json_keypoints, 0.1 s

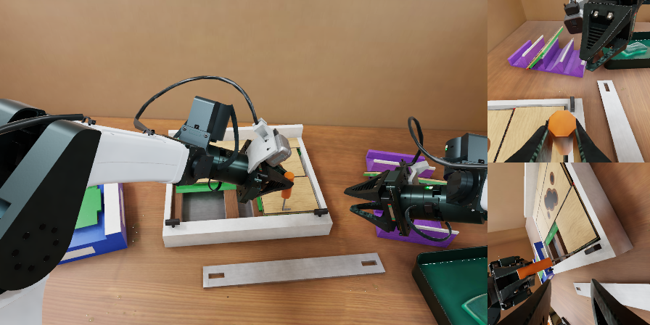R 378 -198 128, 44 73 -52, -32 -42 -85, 38. L 401 -68 146, 14 -91 -40, -99 -13 -3, 18. Camera -19 8 590, 72 0 -69, 3 -100 3
{"right": {"points": [325.3, -285.3, 190.6, 387.7, -186.0, 152.2, 369.3, -210.2, 103.2]}, "left": {"points": [384.7, 41.0, 193.7, 382.3, -70.5, 145.5, 419.7, -65.4, 146.7]}}

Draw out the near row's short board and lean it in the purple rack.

{"right": {"points": [325.4, -273.6, 189.2, 382.3, -170.2, 152.9, 367.4, -195.9, 102.8]}, "left": {"points": [384.6, 41.0, 193.8, 390.1, -69.4, 145.8, 411.8, -66.5, 146.5]}}
